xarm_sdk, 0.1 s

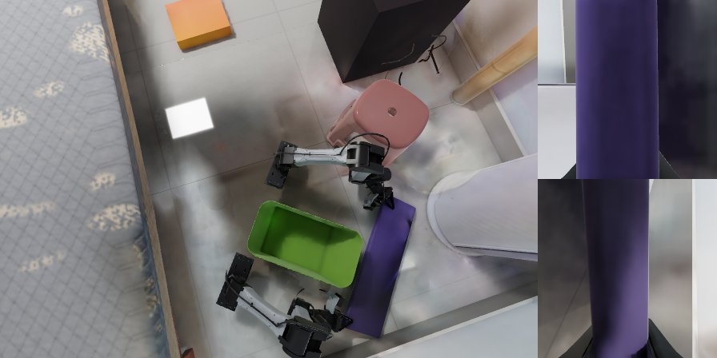R 490 -242 62, 93 20 -31, 32 0 95, 24. L 526 274 50, 84 -48 -26, -30 0 -95, 24. Camera 47 -11 1180, -7 18 -98, 93 36 0
right.set_servo_cartesian([489.7, -242.4, 61.6, 108.2, -3.8, 100.9])
right.set_gripper_position(209)
left.set_servo_cartesian([526.2, 274.2, 50.1, -105.3, -8.5, -117.6])
left.set_gripper_position(212)

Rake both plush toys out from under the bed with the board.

right.set_servo_cartesian([490.8, -242.4, 62.7, 108.1, -3.9, 100.9])
right.set_gripper_position(424)
left.set_servo_cartesian([527.4, 274.3, 51.2, -105.2, -8.6, -118.1])
left.set_gripper_position(0)
